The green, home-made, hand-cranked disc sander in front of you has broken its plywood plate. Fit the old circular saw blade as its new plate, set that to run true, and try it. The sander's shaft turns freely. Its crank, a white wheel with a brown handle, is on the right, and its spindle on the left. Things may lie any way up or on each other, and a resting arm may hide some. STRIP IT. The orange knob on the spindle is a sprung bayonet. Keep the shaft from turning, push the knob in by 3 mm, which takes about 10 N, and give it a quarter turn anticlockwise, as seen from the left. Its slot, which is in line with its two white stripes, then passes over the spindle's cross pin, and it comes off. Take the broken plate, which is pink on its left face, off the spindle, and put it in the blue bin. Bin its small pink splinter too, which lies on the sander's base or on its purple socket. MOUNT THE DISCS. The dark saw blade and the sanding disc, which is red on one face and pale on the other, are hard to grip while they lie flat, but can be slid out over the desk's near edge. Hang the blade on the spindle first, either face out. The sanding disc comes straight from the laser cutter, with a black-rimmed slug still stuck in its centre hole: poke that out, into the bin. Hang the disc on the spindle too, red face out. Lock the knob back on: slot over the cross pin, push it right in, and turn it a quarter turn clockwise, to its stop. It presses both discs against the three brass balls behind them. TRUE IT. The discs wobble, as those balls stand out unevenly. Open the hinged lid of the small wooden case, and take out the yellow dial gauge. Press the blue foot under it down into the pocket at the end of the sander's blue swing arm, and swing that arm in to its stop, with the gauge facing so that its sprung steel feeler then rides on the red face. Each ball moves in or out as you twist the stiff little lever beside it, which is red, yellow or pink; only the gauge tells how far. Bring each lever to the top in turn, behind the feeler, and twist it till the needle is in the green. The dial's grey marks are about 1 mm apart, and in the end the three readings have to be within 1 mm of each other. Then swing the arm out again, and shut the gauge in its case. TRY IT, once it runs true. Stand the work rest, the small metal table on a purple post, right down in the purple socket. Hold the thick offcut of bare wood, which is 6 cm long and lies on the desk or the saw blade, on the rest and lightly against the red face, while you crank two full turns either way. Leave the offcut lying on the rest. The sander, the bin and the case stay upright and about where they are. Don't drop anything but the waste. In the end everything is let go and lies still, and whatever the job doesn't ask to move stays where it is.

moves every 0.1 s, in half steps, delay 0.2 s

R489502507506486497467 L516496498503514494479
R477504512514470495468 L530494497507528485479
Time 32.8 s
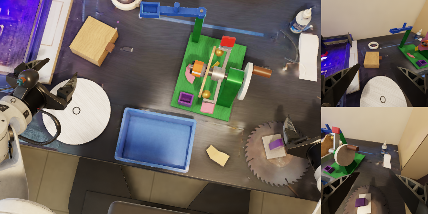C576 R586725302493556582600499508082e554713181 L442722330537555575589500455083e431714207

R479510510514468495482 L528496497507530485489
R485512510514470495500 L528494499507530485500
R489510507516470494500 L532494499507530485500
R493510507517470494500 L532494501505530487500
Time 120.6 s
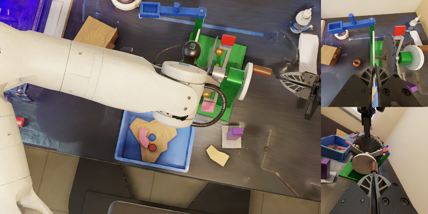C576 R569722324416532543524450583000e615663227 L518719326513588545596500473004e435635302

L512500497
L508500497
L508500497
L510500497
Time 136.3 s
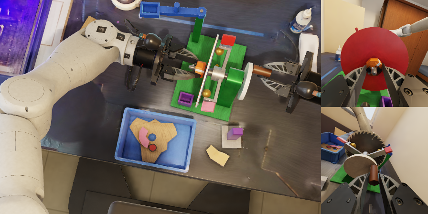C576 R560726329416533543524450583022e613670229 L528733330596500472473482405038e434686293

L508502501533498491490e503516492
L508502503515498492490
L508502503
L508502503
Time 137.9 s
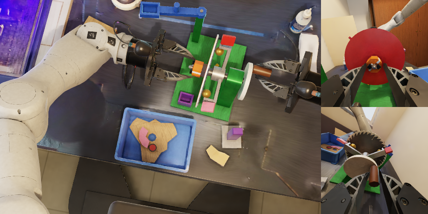C576 R559726329416532543524450583030e612670230 L522733332597501474474514404047e430687291

L447508497493482507500e424494468
L449508495493482507500e430494461
L440500502490472505500
L424510500489468509500
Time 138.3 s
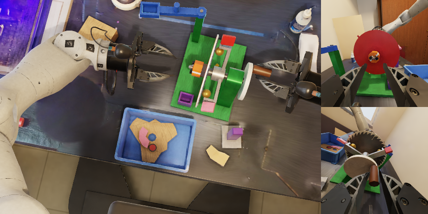C576 R559726329416532543524450583030e613670229 L511734334599503488488508401047e415684286

L429508497487466509500
L439508496487466509500
L443508498489468509500
L449510497489468509500
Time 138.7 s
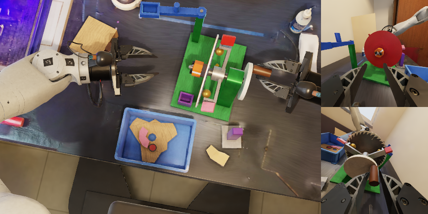C576 R559726329416532543524450583030e613670229 L499735335599509512512500401047e400679277

L456510499489468509500
L466510498489468509500
L472508501491468511500e472484461
L478510500491468509500e476488466
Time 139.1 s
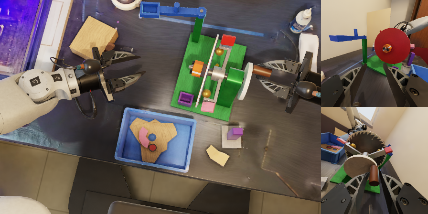C576 R559726329416532543524450583030e613670229 L489736336592517535536494407047e390673269

Re498510496 L480510502491466507500
Re498510496 L486512497491468509500
L490512497491468509500
L490514499491468509500
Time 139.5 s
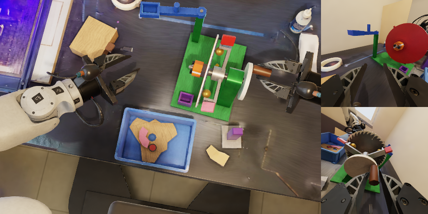C576 R560726329416533543524450583030e612670229 L485739338579526556559492420047e386670263

L490514497493468507500
L488516497493468507500
L489520493491468507500
L485518495490468505500
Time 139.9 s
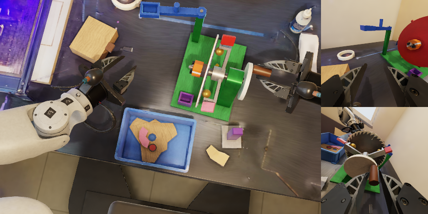C576 R560726329416532543524450583030e612671229 L481741340560534572578493438047e386671262

L483518494490468505500
L479520494493468507500
L479520494492468505500e516536498
L477520494492470505500e516536496
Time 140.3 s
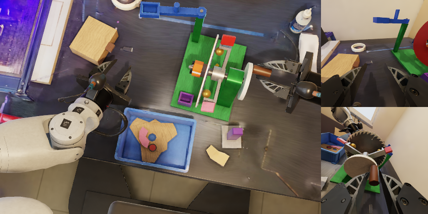C576 R560726329416532543524450583030e612671229 L476745340541541581590495457047e388674263

L479518490492474503500
L483514492494480503500
L494506497496490502500
L496506496496492500500
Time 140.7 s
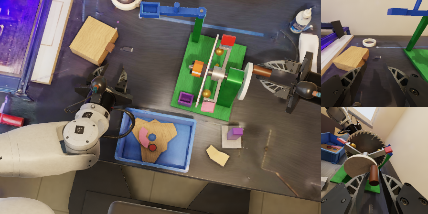C576 R560726329416532543524450583030e612671229 L470749339518547587598497480047e391680263

L490506499498490500500
L492506499498490502500
L490506499498490502500
L492506499498492500500
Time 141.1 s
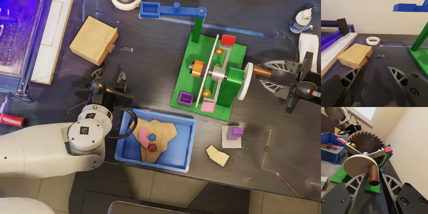C576 R560726329416532543524450583030e612671229 L468750339512548587599499488047e392682264

L492506497498492500500
L492506499498492502500
Re498510496 L494504499498494500500
Re498510496 L496502498
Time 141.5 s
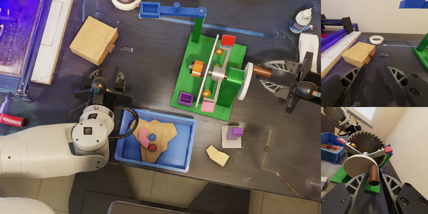C576 R560726329416532543524450583030e612671229 L466751339506550587600500494047e394684264

hold
hold
hold
L499512510500498500460
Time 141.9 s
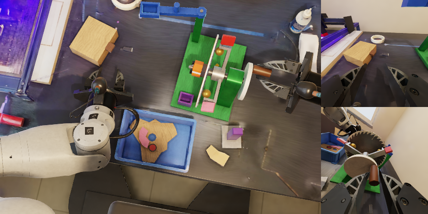C576 R560726329416532543524450583030e612672228 L466752338504550586600499495047e394685265

L498522522502498502460
L501526526504500500467
L503526526504500500486
L501526526
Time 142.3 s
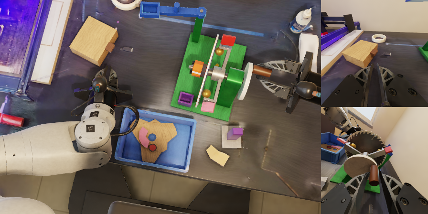C576 R560726329416532543524450583030e612672228 L465754340503550587600500497014e395686265

L503524526504502500500
L501518532
L500514534
L502506538
